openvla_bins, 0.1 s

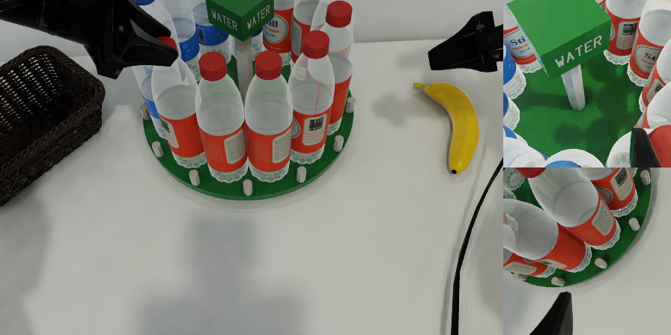R 244 -129 468, -50 4 87, 84 -21 50, 100. L -105 -143 484, 73 14 67, 30 81 -50, 29. Camera 587, -4 -54 -84

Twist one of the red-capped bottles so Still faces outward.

128 128 128 128 128 128 255 129 125 125 127 123 117 48
